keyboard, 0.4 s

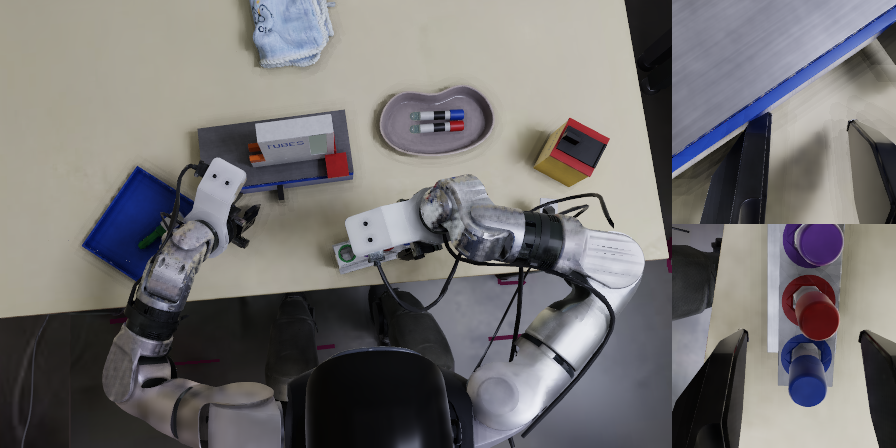R 88 816 105, -32 94 -12, -28 2 96, 42. L -135 899 171, 37 77 52, 85 -6 -52, 30. Camera 921, 0 99 15, 100 0 0

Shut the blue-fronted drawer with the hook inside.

R> a1 f5 w1 z10 L> a21 r24 s25 q4
